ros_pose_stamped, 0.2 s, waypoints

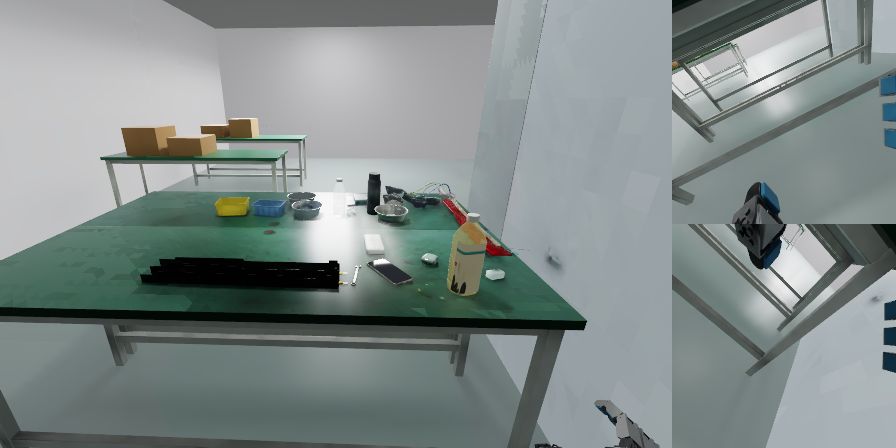R 569 -484 -160, 68 15 -72, -18 98 4, 142, tips -102 -34 149, -164 -200 127, -135 -219 125, -105 -237 123. L 450 440 -274, 87 30 -39, 29 -95 -8, 144, tips -105 36 147, -157 205 127, -126 221 127, -95 235 127. Base. Head 0 21. Camera 115 0 515, 93 0 -36, -1 -100 0
right_pose: {position: {x: 0.5690, y: -0.4836, z: -0.1602}, orientation: {x: -0.075, y: 0.923, z: 0.051, w: 0.374}}
right_gripper: {position: 0.1415}
right_thumb: {thumb_x: -0.1015, thumb_y: -0.0336, thumb_z: 0.1495}
right_index: {index_x: -0.1638, index_y: -0.2005, index_z: 0.1270}
right_middle: {middle_x: -0.1346, middle_y: -0.2188, middle_z: 0.1248}
right_ring: {ring_x: -0.1053, ring_y: -0.2368, ring_z: 0.1227}
left_pose: {position: {x: 0.4496, y: 0.4404, z: -0.2744}, orientation: {x: -0.828, y: -0.098, z: -0.540, w: 0.115}}
left_gripper: {position: 0.1442}
left_thumb: {thumb_x: -0.1046, thumb_y: 0.0356, thumb_z: 0.1471}
left_index: {index_x: -0.1571, index_y: 0.2049, index_z: 0.1269}
left_middle: {middle_x: -0.1264, middle_y: 0.2209, middle_z: 0.1268}
left_ring: {ring_x: -0.0947, ring_y: 0.2346, ring_z: 0.1268}
base: {forward: 0.0000, left: 0.0000, turn_left: 0.000}
head: {pan: 0.000, tilt: 0.363}

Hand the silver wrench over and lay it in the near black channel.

right_pose: {position: {x: 0.5691, y: -0.4838, z: -0.1458}, orientation: {x: -0.075, y: 0.923, z: 0.051, w: 0.374}}
left_pose: {position: {x: 0.4496, y: 0.4403, z: -0.2603}, orientation: {x: -0.828, y: -0.098, z: -0.540, w: 0.115}}
left_gripper: {position: 0.1445}
left_middle: {middle_x: -0.1269, middle_y: 0.2216, middle_z: 0.1263}
